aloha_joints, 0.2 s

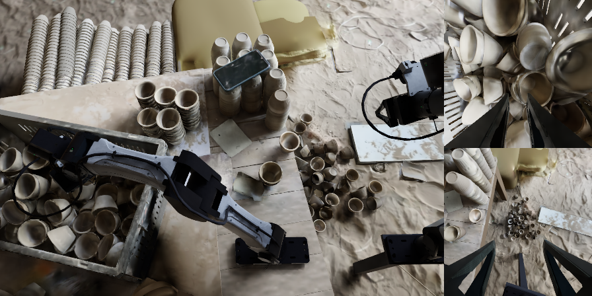R joints 24 78 83 -66 3 5, 300 -89 240, 48 15 -87, 31 -95 1, 77. L joints 71 129 121 -53 -4 24, 171 736 129, 9 48 -87, 75 -61 -25, 29. Camera -140 333 914, 45 1 -89, -1 -100 -2
[1.235, 2.252, 2.114, -0.931, -0.069, 0.425, 0.29, 0.411, 1.356, 1.452, -1.144, 0.052, 0.079, 0.78]

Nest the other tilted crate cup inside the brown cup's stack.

[1.237, 2.270, 2.100, -0.903, -0.062, 0.427, 0.29, 0.411, 1.356, 1.452, -1.144, 0.052, 0.079, 0.79]
